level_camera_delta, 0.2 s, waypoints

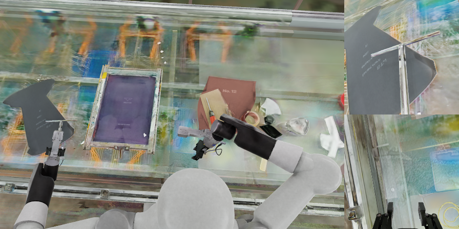R 126 1069 306, -34 94 -9, 22 18 96, 42. L -613 1202 367, -34 69 63, 91 42 3, 10. Camera 1254, 1 90 43, 100 -1 0

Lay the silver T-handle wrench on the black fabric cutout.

R500500500500500500501 L500506500500500500490
